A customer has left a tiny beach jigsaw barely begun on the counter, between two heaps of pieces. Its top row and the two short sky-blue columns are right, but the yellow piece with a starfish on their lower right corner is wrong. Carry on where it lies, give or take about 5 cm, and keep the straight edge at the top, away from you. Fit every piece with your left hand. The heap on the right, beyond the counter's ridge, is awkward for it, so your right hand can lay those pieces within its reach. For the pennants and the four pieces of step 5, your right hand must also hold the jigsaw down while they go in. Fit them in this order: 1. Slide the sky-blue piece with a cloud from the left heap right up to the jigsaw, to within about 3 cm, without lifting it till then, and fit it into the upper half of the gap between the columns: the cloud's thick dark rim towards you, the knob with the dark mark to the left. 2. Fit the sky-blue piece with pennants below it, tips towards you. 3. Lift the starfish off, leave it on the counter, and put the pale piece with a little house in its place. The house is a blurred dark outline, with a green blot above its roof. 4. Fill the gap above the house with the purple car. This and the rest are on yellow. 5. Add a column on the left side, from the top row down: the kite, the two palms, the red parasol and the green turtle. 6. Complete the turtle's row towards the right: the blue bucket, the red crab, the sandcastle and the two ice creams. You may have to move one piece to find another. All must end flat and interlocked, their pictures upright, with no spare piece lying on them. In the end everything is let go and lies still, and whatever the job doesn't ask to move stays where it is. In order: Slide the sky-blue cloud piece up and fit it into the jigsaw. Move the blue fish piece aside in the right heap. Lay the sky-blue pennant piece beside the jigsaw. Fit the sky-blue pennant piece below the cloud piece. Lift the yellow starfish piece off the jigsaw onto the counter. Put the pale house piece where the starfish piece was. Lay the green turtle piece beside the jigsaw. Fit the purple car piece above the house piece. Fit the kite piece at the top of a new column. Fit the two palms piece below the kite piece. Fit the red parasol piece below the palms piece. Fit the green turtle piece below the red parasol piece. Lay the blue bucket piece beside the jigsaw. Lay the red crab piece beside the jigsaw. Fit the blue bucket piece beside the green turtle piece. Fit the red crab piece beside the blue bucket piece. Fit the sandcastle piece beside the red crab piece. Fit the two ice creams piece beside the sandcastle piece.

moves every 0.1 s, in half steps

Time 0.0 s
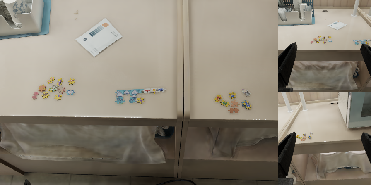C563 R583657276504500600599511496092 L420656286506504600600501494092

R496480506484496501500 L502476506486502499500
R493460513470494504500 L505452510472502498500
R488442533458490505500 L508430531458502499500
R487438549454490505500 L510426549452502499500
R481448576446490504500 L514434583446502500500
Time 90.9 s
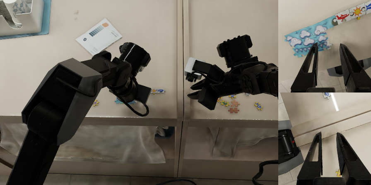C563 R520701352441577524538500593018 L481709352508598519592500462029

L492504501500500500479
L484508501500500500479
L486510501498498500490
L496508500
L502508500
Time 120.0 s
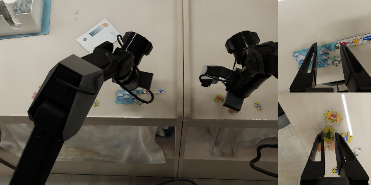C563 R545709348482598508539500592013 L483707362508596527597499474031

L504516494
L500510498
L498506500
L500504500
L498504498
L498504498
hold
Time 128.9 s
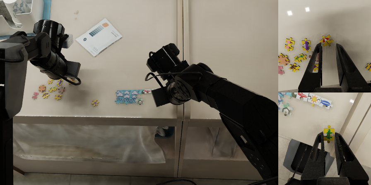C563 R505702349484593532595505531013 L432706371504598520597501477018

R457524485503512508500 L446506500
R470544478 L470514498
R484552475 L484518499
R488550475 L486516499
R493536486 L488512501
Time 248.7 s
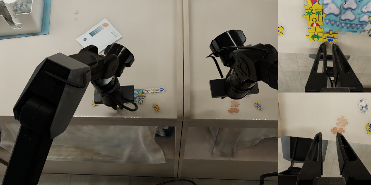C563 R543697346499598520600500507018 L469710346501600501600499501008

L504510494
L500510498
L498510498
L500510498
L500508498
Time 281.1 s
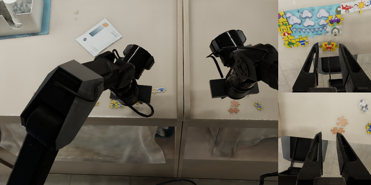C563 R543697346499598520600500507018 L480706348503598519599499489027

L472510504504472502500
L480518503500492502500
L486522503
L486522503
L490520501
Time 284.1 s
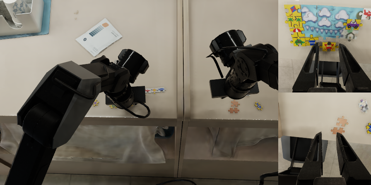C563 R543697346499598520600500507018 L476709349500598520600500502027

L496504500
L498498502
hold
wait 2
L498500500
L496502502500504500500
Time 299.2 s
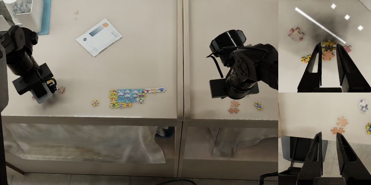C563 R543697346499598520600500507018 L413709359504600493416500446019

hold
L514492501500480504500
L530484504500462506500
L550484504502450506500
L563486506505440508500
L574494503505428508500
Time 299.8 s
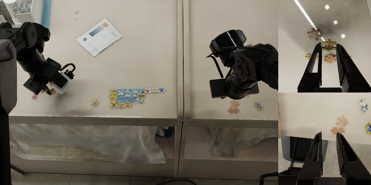C563 R543697346499598520600500507018 L422706360502600496450498413019

L582498502505418508500
L588502498504416506500
L590502496504416506500
L592502493506416504500
L591502489506418504500
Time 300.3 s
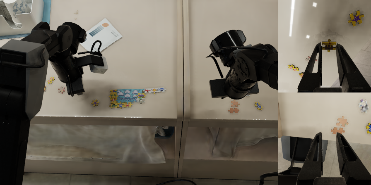C563 R543697346499598520600500507018 L441706359499600499525499403019

L591502485508418501500
L593502483508416499500
L593500481508416497500
L593502477506418498500
L585502478506426496500
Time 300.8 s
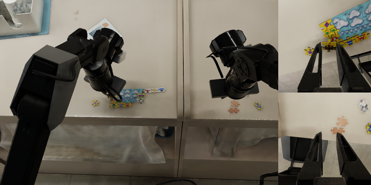C563 R543697346499598520600500507018 L465706354499600503592502460019

L577504476506434496500
L563502481506444496500
L555500482504452496500
L537510487504476498500
L521520488
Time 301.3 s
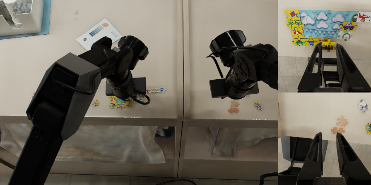C563 R543697346499598520600500507018 L478706351501600507600499499019

L513522491
L507522489
L506514494
L502508496
L502506498
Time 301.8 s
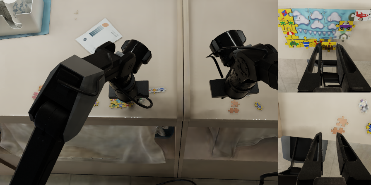C563 R543697346499598520600500507018 L479708350501600508600499499019

L502506498
L502506498
L502506498
L502506498
L500504498
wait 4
L502504498500498500500
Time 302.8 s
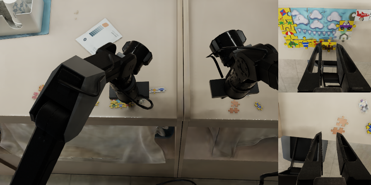C563 R543697346499598520600500507018 L479709349500600508600500499019

L504508496
L506510494
L506510494
L502508498
L500504500
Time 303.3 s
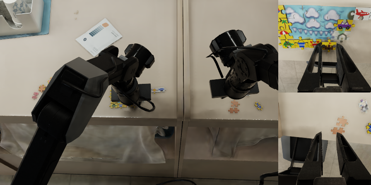C563 R543697346499598520600500507018 L480711348500600508600500500019

hold
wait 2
L500492502
L502486504
L492480507
L483478513
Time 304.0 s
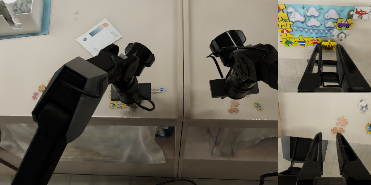C563 R543697346499598520600500507018 L480710348500600507600500500019

L484488507
L494496504
L504502500
L506504500
L504502498
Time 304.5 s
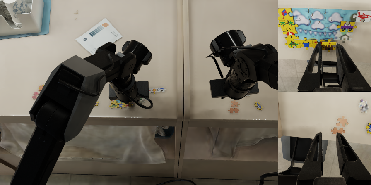C563 R543697346499598520600500507018 L479709349500600507600500500019

hold
hold
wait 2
L504504498
L506508496
L506510494
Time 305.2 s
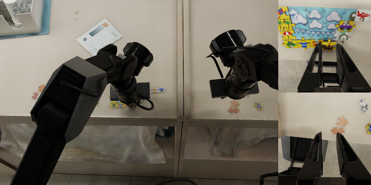C563 R543697346499598520600500507018 L479710349500600508600500500019

L504510496
L502506498
hold
hold
hold
L500502498498500500514
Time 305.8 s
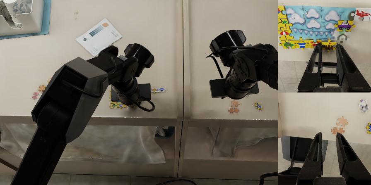C563 R543697346499598520600500507018 L480711349500600508600500500021

hold
L500500500500500498496
L500498500500500500490
L500498500500500500495
hold
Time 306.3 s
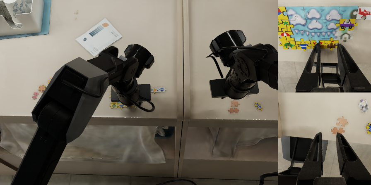C563 R543697346499598520600500507018 L480711348500600507600500500022

hold
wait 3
L502492502
L502484504
L500488506500500500487
L499496508500500500487
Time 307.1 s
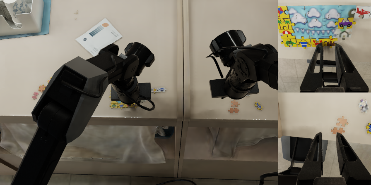C563 R543697346499598520600500507018 L480710349500600507600500500015

L496506504500500500493
L496516502
L496518502
L496518500
L496514500
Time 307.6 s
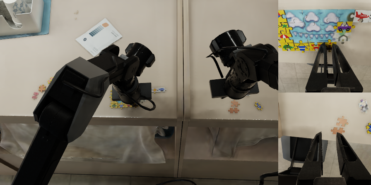C563 R543697346499598520600500507018 L480711349500600508600500500007

L496510500
L498500502
L498490504
L499480488500500500527
L498472472500500500527
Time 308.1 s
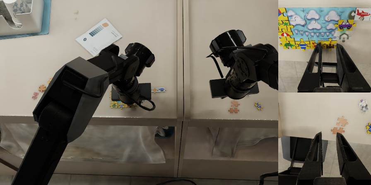C563 R543697346499598520600500507018 L480710348500600507600500500025

L498476478500500500515
L503488492
hold
hold
hold
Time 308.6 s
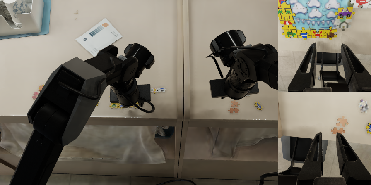C563 R543697346499598520600500507018 L480707346500600507600500500033

hold
L483496515502490500506
L464492531502480500506
L439490548504470502495
L422492558504462504492
L406496561504456504495
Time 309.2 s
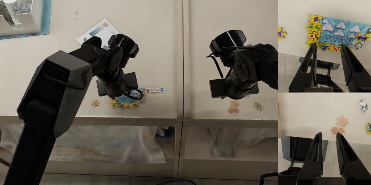C563 R543697346499598520600500507018 L469706355498600510597500522032

L392500562504452504500
L384500558504450504500
L382500555506448504500
L379500547506450504500
L379500541504450504500
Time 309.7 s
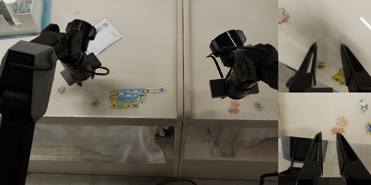C563 R543697346499598520600500507018 L442705368490599512579500562032

L386500534504454504500
L396502526504460504500
L411502516502466504500
L423500512502470502500
L448510506502484502500
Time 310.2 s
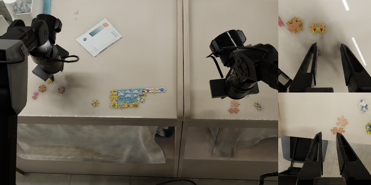C563 R543697346499598520600500507018 L422705373485598511557499582032

L468518500
L484520499
L486520497
L488514497
L490508497
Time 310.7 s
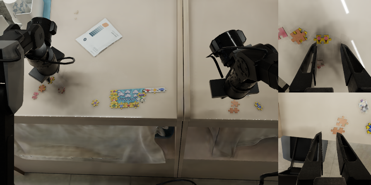C563 R543697346499598520600500507018 L418708373484598512555499583032

L494504498
L494502500
L494502500
L494502500
L494502498
hold
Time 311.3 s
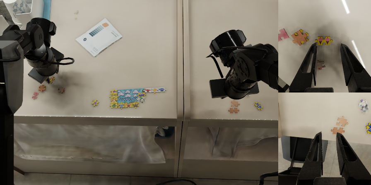C563 R543697346499598520600500507018 L417709373484598512555499583032

hold
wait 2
L494504496
L487510491500498500500
L489510491
L494504496
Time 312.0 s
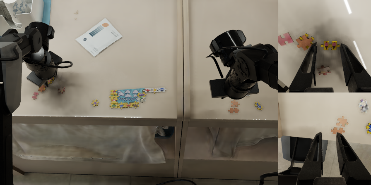C563 R543697346499598520600500507018 L415711372484598510554500584032

L500504502
L500506500
L500506500
L500504500
L500504500500500498491
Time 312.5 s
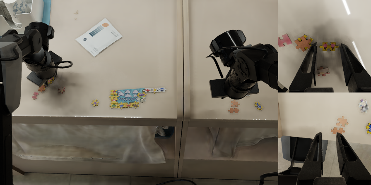C563 R543697346499598520600500507018 L415712372484598512555499584030

L500504500500500498491
L502504498500500500495
L502504498
L502496500
L502488502
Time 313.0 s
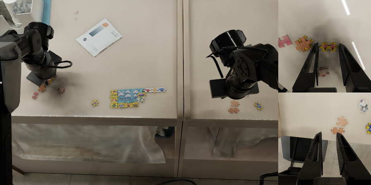C563 R543697346499598520600500507018 L415711372483598512554499584027

L502480502498500500506
L502474504
L502480506
L502488504
L502492504
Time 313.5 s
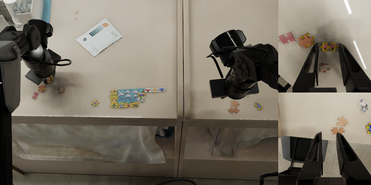C563 R543697346499598520600500507018 L415709372483598510554501584027

L502492502
L502492502
L500496502
hold
hold
hold
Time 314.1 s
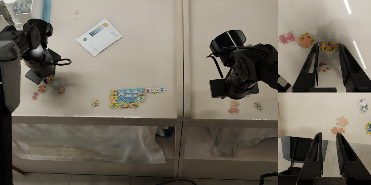C563 R543697346499598520600500507018 L415709372483598510554501584027

hold
L526490500500510500500
L552484500500520500500
L584482498502530500500
L600486495502534498500
L617492486500542498500
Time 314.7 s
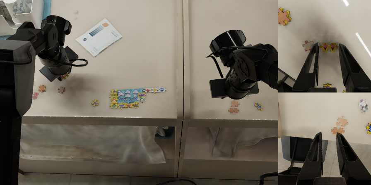C563 R543697346499598520600500507018 L431705372486598514571500571027

L627500479500546500500
L632504468500548500500
L632504462500548500500
L627502455500548500500
L627502451500548498500
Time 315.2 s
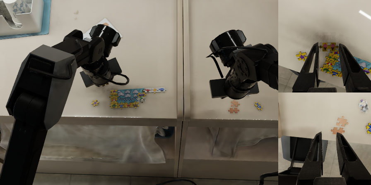C563 R543697346499598520600500507018 L462705363493598518593500536027

L613502448500544498500
L599502449500540500500
L579502452500532500500
L569502457500528500500
L544510471500516500500
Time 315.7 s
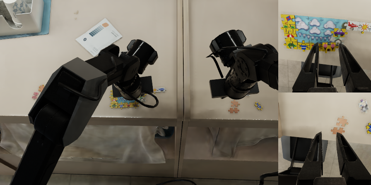C563 R543697346499598520600500507018 L481705353498598520600500509027

L525520482500506498500
L509522489
L505522490
L508514493
L506510494
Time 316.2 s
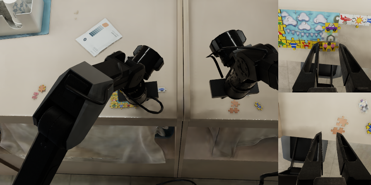C563 R543697346499598520600500507018 L485708351500598521600499506027

L502508496
L502508498
L502508498
L502508498
L502506498
hold
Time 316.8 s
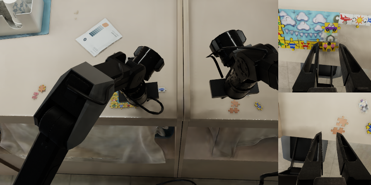C563 R543697346499598520600500507018 L485709350500598520600499506027

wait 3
L502504496
L504508496
L504510494
L504512496
L502508496
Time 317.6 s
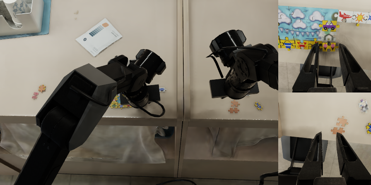C563 R543697346499598520600500507018 L486711349500598520600499506027

hold
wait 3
L500490504
L502482506
L493478509500502502500
L483476515
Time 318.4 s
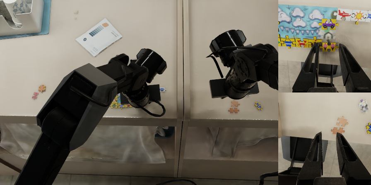C563 R543697346499598520600500507018 L485710349499598519600500505027

L485486511
L492496507
L502502500
L504504498
hold
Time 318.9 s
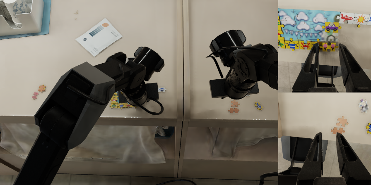C563 R543697346499598520600500507018 L485709350499598520600500506027

hold
hold
hold
L500502500
L502506498500498500500
L504510496
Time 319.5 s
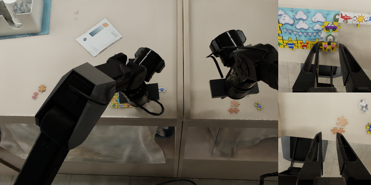C563 R543697346499598520600500507018 L485710350499598520600499506027

L506510494
L502508496
L500506498
hold
hold
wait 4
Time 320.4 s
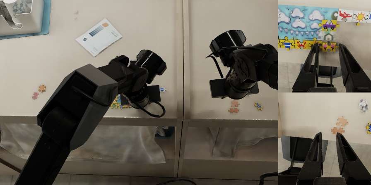C563 R543697346499598520600500507018 L486711349499598520600500506027

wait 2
L500492502
L502484504
L493480509
L485476515
L487488509
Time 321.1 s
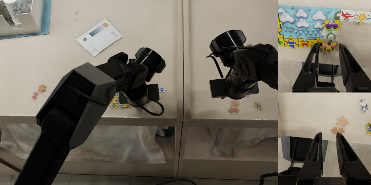C563 R543697346499598520600500507018 L484709350498598519600501506027

L494496506
L502502500
L504504498
L502502498
hold
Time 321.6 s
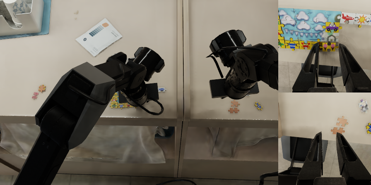C563 R543697346499598520600500507018 L485710350499598519600500506027

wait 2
L504502500
L506506498
L506508496
L506510494
L504508496
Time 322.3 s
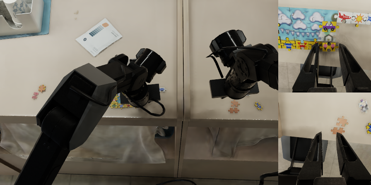C563 R543697346499598520600500507018 L486710350499598520600499506027

L500504496
hold
hold
hold
hold
